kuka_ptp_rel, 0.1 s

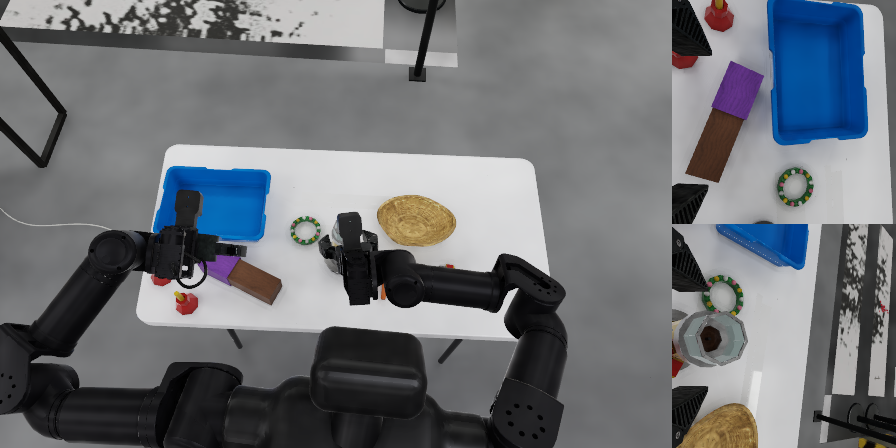R joints -66 -29 85 -119 -107 12 -80, 462 41 232, 68 17 -71, 24 -97 -1, 86. L joints 19 79 33 -125 152 60 74, 377 342 287, 37 -1 -93, -2 -100 0, 108. Camera -26 35 1298, 44 3 -90, 9 -100 1

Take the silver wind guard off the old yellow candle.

R: PTP_REL {A1 -0.01, A2 0.02, A3 0.02, A4 -0.03, A5 -0.02, A6 -0.05, A7 -0.02}
R: GRIP(85.1)
